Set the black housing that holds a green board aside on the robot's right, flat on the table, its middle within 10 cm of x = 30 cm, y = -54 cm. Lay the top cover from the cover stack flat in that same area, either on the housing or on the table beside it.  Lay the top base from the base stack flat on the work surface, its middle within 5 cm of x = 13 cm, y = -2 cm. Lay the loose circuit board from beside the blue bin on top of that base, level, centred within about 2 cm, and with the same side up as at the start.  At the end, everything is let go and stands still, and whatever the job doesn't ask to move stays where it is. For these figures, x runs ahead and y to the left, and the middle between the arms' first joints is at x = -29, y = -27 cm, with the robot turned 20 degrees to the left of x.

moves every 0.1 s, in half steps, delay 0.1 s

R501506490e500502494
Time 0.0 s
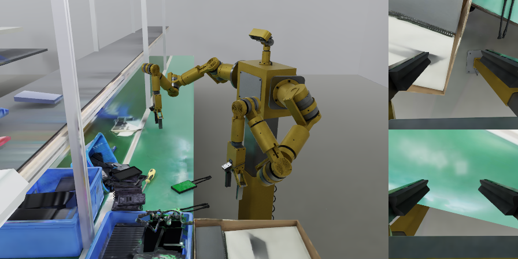C521 R443700783503600501469500595092e465647826 L540697568498600502467498594092e578651541

R509522463497500497500e502510477 L497498503
R517540423496500494500e504518455 L497498503
R530556387495500492500e506524430
R543566356495498492500e513526409 L497500503
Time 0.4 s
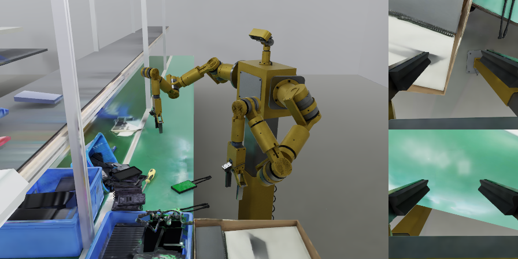C521 R445706771505600498470503595092e466650820 L540697568498600502467498594092e578651541

R560574334496494494500e520524392 L497500503
R574576318496490499500e526520380
R586574314499488504500e535512372
R593568312499486510500e543502369
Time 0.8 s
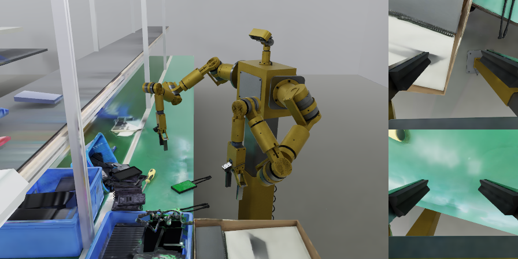C521 R456722736506600495467506594092e471654798 L540697568498600502467498594092e578651541

R596558316496482516500e551492370
R595546324494480521500e558484374
R589530336492478527500e563476384
R578516347491476531500e565470396
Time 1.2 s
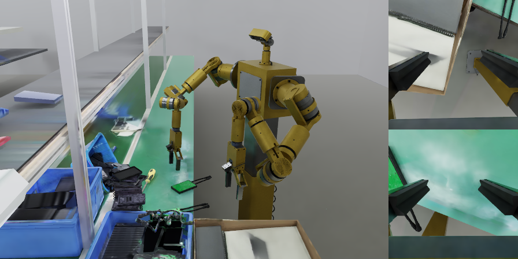C521 R473734698492599492457504590092e481652772 L540697568498600502467498594092e578651541

R569502361487476531500e564468410
R561492377485478529500e558470427
R546486402489482524500e551472442
R537482426491486518500e541478457
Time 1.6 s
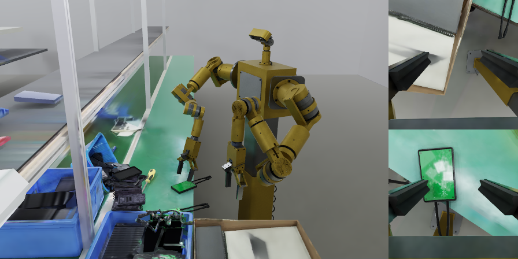C521 R485734670472594479443501582092e493647755 L540697568498600502467498594092e578651541

R524488458494492511500e523488478
R511498487e506496494
R503502499
R499504502
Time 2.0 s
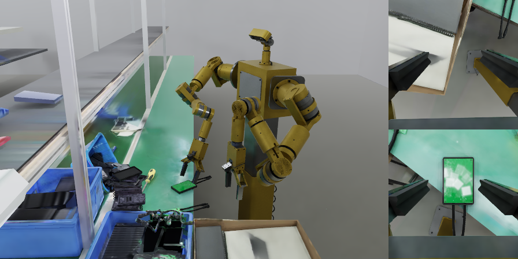C521 R489732661467591474439500579092e498644750 L540697568498600502467498594092e578651541

R501504504
R501504504
R501504504
hold
R495512502
R489522502
R486526503
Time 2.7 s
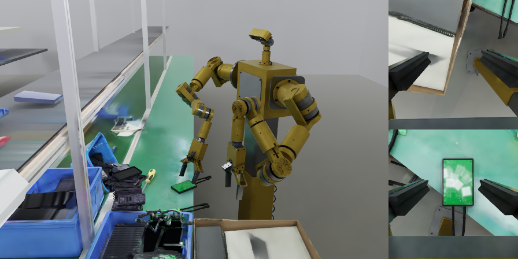C521 R488732661466590474439500579092e498644750 L540697568498600502467498594092e578651541

R486526503
R490520505
R496522505
R499526502
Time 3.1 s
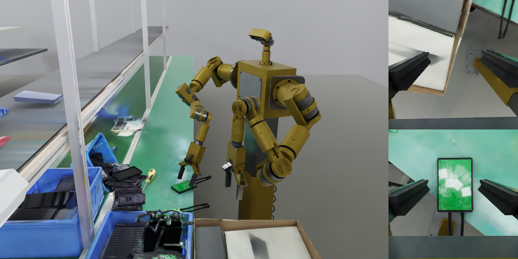C521 R485737661466590474439500579092e498645751 L540697568498600502467498594092e578651541

R501520503
R501510503
R502506501
R502504501500500500471
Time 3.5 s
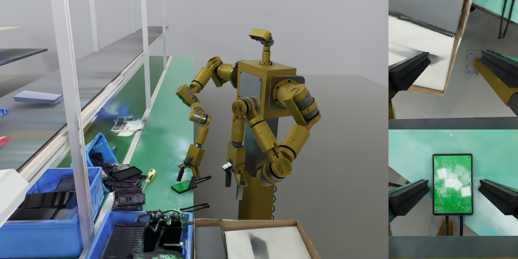C521 R485740662466590474439500580092e499647751 L540697568498600502467498594092e578651541

R502502501500500500471
R500500500500500500481
R502500501500498500485
R501500503500500500485
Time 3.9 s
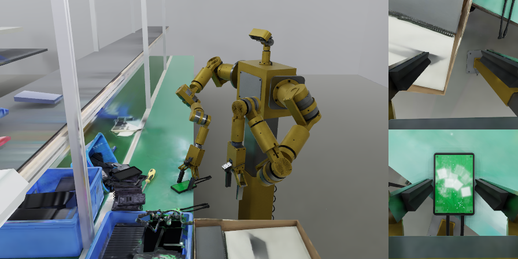C521 R485741662466590474439500579080e499647751 L540697568498600502467498594092e578651541

R499500502500500500485
R500478500
R499458504
R486440533
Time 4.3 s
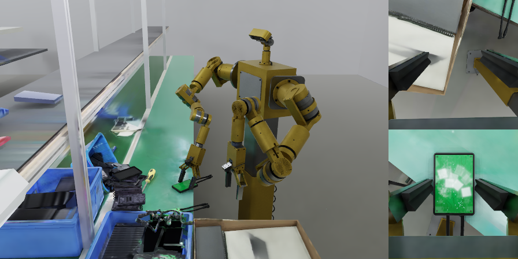C521 R486739663467591474438500579080e497647752 L540697568498600502467498594092e578651541

R471426562
R460424575e428492557
R460424577e435488557
R463424574
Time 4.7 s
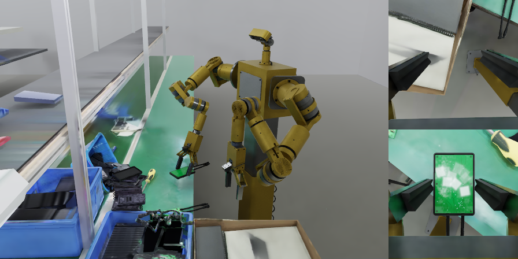C521 R482724675467591474438500579080e486644761 L540697568498600502467498594092e578651541

R460424575
R474456544
R486486510
hold
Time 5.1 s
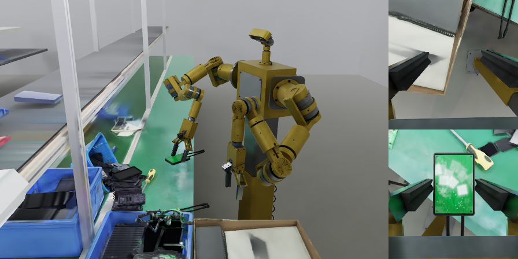C521 R476712687466591474439500579080e476639769 L540697568498600502467498594092e578651541

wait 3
R486504510500502500490e492498510
R449514535499510504490e473490535
R403528574499518510490e452478568
R367538616500524513490e438464601
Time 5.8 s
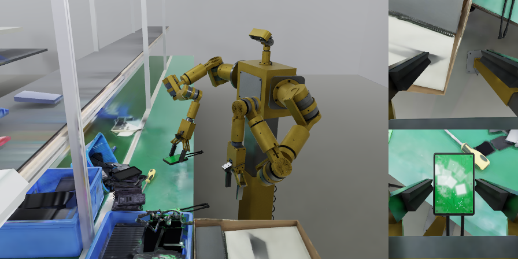C521 R470715691464590475443500582080e472638775 L540697568498600502467498594092e578651541

R351546659500530511490e434452629
R354548698502536507490e443444652
R376548727501542503490e459438662
R408546739501544498490e478436662
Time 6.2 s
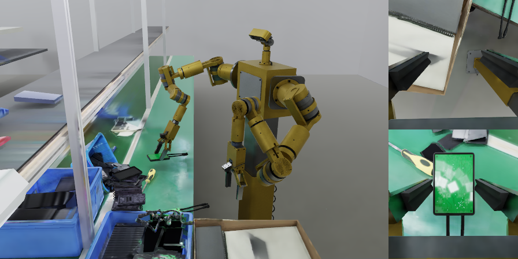C521 R443725725454587483464499593080e461628801 L540697568498600502467498594092e578651541

R443542735502542494490e496442652
R476534708501540492490e510450631
R498524661499532491490e517462602
R503514597500520494490e514478562
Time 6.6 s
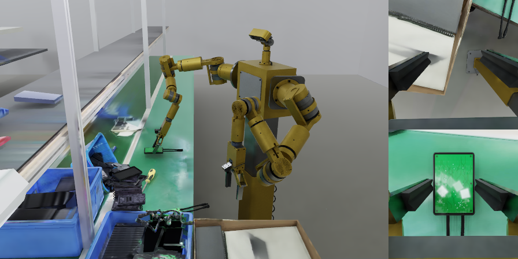C521 R434734770456590497493500600080e459618829 L540697568498600502467498594092e578651541

R501504539501508498490e506492524
R500500506
hold
hold
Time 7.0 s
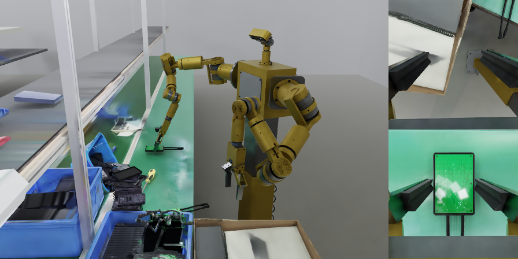C521 R434735778458591499499500600080e461615836 L540697568498600502467498594092e578651541

hold
R500512500
R499524502
R501528503
R504518501
R504512501
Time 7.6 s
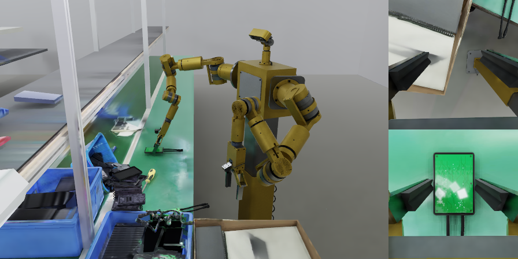C521 R434738778457590499499501600080e460617835 L540697568498600502467498594092e578651541

R500512500
R500508500500500500514
R502502501500500500511
R502500501500500500510
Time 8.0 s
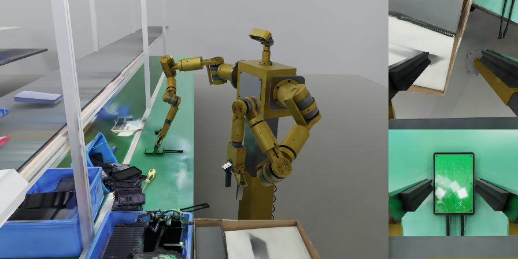C521 R433740778457590499499501600084e460618835 L540697568498600502467498594092e578651541

hold
hold
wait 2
R500476500
R500450500
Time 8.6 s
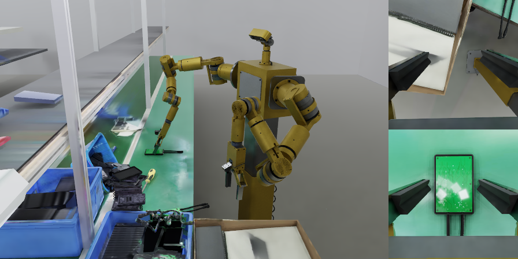C521 R434740778458591499499501600089e460617835 L540697568498600502467498594092e578651541

R495422483
R495402466
R493438472
R492480487
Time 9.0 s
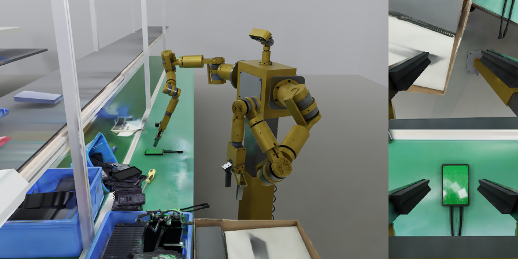C521 R434725775458591499500501600089e460611836 L540697568498600502467498594092e578651541

hold
hold
R490498480497496503500e498504493
R468490425492486510500e492514474
R445478353486474516500e488526445
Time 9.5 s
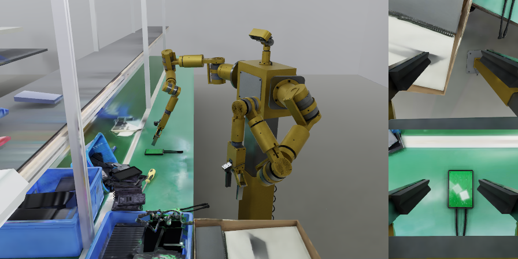C521 R431722770455589496497503600089e460611833 L540697568498600502467498594092e578651541

R435464285479462522500e487540417
R437446237477456530500e491556395
R456430208474454531500e502570377
R481420198473454533500e516580368
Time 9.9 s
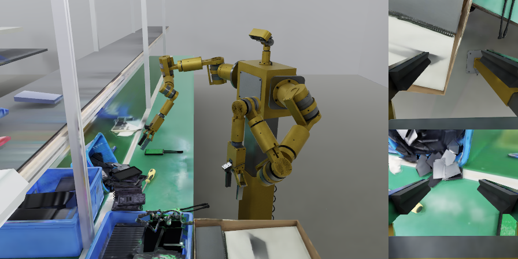C521 R416711722443576468466514593089e458620816 L540697568498600502467498594092e578651541

R501416213475460534500e532588363
R523424241478468530500e551590363
R534438276484474528500e568586369
R544464318490480522500e580578384
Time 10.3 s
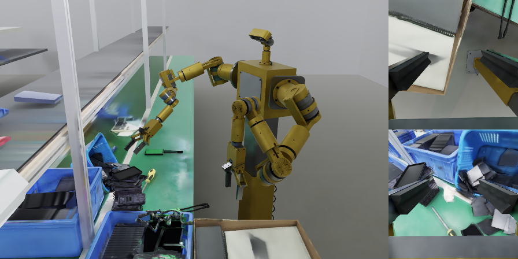C521 R413691664438551440437513576089e466637789 L540697568498600502467498594092e578651541

R548492360496486516500e585568401
R551514395500488513500e583554417
R549528424502492507500e574542437
R539532450505494504500e557528453
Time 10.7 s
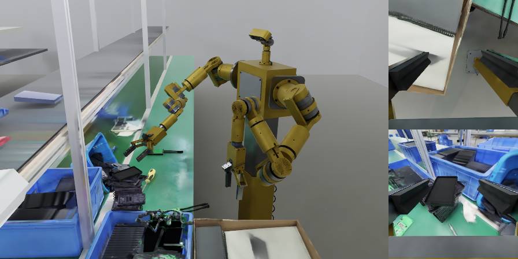C521 R420688637438541433428504569089e481649770 L540697568498600502467498594092e578651541

R530524470e535514472
R514512490e515504488
R503502497
hold
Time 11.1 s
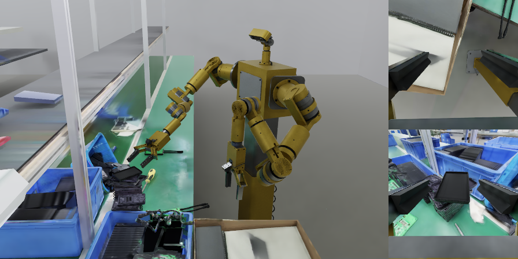C521 R425692631439542432426502568089e488653764 L540697568498600502467498594092e578651541

hold
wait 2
R495506492502502501500
R486512485504506499500
R488512479503506499500
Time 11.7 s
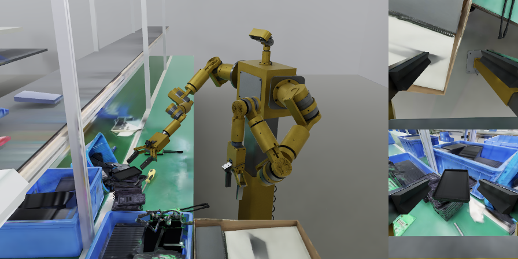C521 R424695631438543434427501569089e490652762 L540697568498600502467498594092e578651541

R491510478503504499500
R492512482503504499500
R498514489
R504522495
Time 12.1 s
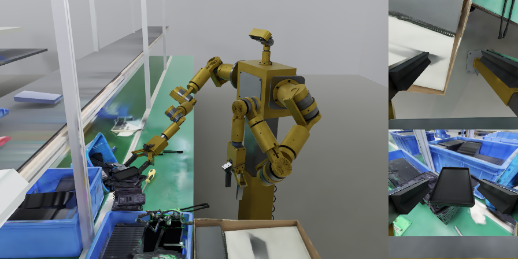C521 R421698627436544437430501571089e494647755 L540697568498600502467498594092e578651541

R502520501
R502510501
hold
R500502500500500500474
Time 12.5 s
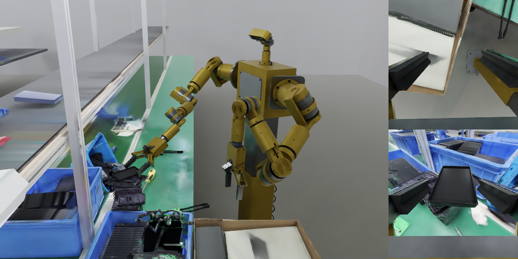C521 R421699627436544437430500571089e495647753 L540697568498600502467498594092e578651541

R500502500500500500474
R500500500500500500483
R500500500500500500484
R500500500500500500484
R500500500500500500484
R502480501
R501458503
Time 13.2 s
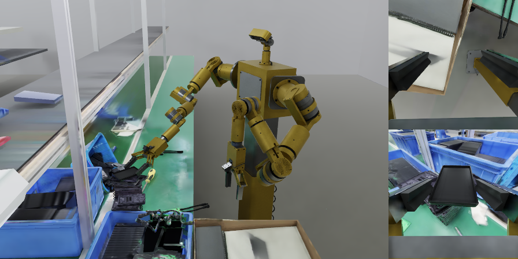C521 R422699627436544437430501571081e494647754 L540697568498600502467498594092e578651541

R520438526
R542426553
R548424562
R545428563
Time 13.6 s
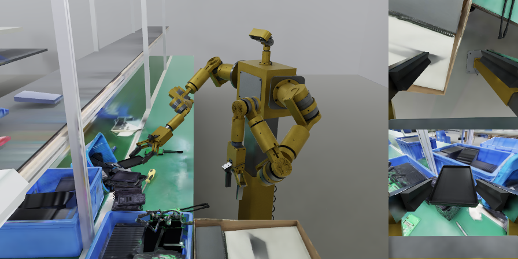C521 R429685633436544437430501571081e489650761 L540697568498600502467498594092e578651541

R546424561
R548422562
R549420560
R549420558
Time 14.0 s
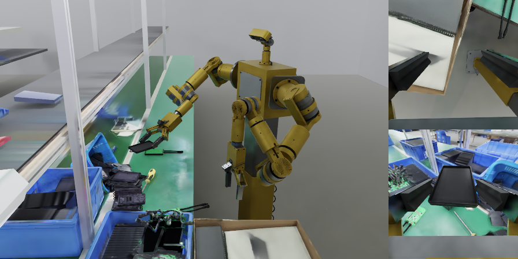C521 R440671648437545437430501571081e483651769 L540697568498600502467498594092e578651541

R527452531
R504484506
hold
hold
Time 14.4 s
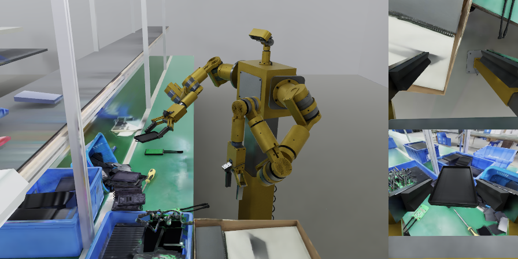C521 R445663653437544437429501571081e481649770 L540697568498600502467498594092e578651541

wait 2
R494512511501504498490e501504503
R477548541502514494490e503518514
R458594581505526491490e506538532
R450632622508536488490e511554546
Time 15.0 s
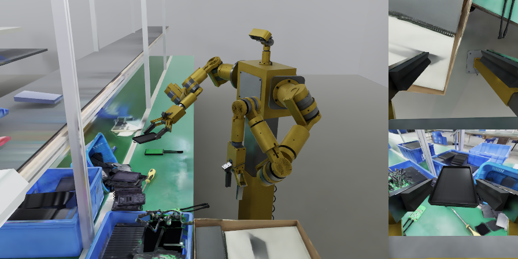C521 R441668659433546442436503576081e481652772 L540697568498600502467498594092e578651541

R451656661508544488490e516564561
R458666695510552491490e522570576
R470664721511554493490e530570583
R488648736508554496490e535568593
